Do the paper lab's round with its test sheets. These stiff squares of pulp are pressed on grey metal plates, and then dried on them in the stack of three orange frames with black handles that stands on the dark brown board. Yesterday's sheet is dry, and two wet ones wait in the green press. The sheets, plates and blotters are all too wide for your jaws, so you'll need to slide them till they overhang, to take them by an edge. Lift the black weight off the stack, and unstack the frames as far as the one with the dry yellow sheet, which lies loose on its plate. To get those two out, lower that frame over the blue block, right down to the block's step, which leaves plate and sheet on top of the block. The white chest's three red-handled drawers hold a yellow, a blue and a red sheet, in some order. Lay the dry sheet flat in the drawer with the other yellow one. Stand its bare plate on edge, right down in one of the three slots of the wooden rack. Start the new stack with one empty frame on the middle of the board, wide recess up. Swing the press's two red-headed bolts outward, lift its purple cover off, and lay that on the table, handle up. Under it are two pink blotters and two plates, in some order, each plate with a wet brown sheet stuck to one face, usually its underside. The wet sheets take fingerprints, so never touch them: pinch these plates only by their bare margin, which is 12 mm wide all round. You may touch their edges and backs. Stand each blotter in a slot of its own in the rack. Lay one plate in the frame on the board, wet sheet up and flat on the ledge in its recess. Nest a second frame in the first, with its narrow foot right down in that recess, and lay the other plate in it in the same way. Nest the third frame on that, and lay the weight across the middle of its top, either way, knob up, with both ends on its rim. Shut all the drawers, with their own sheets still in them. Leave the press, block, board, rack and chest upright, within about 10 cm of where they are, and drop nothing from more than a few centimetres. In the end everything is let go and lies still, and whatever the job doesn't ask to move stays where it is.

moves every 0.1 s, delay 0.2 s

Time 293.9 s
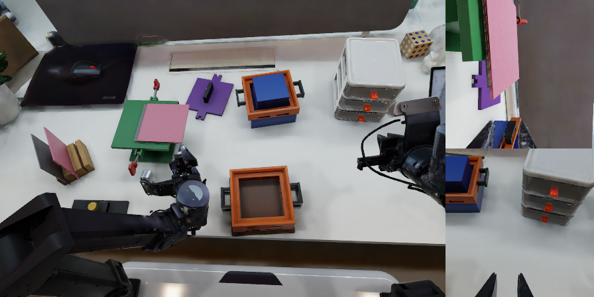C561 R570629325492558581599499511017 L464654336477513596503401514015

R498498503 L498499500
R499499503
R499499503
R498498503
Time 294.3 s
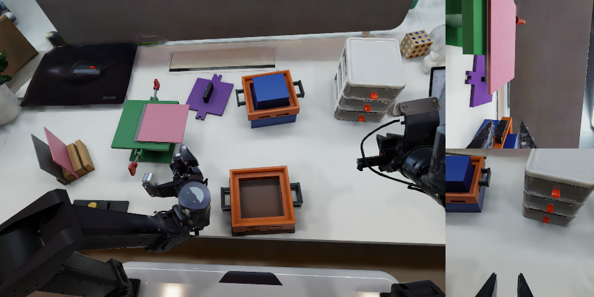C561 R570629325491557581599499511017 L464654336476511596497401511015

R499498504
R499498504
R499498503
R498498503
R498498503
R499498504
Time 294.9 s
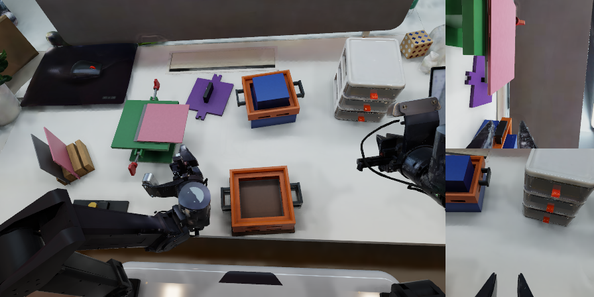C561 R570629325491557581599499512017 L464654336476511596497401511015

R499498504
R499498503
R499498503
R499498503
R499498504
R499498504
R498498503
R498498503
R499498503
R499498503
R499498503
R499498504
R499498504
R499498503 L499504503
R498498503 L498508506
R498498503 L497513512
R499498503 L497515517
R499498503 L497510518
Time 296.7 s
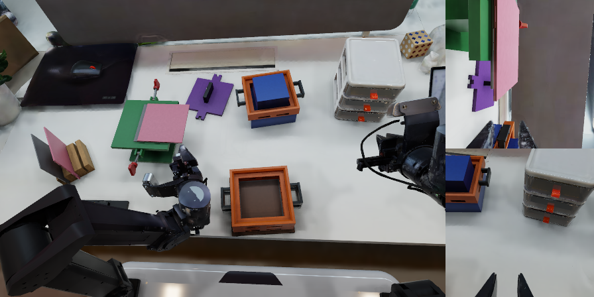C561 R570629325491557581599499512017 L463656338474511596498401511015

R499498504 L499503517
R499498504 L500498516
R499498503 L499499515
R499498503 L499499513
